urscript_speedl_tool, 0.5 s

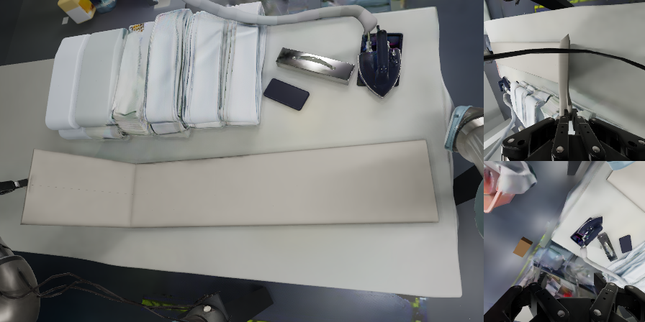R 333 623 606, -24 87 43, -87 0 -50, 87. L -991 756 215, 49 76 42, -84 54 0, 10. Camera 1058, -29 92 27, 95 31 0

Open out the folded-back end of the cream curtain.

speedl(in_tool([0.000, 0.000, 0.000, 0.00, 0.00, 0.00]), a=5) # right
rq_move(0) # right
speedl(in_tool([0.004, 0.052, 0.008, 0.04, 0.00, -0.02]), a=5) # left
rq_move(255) # left
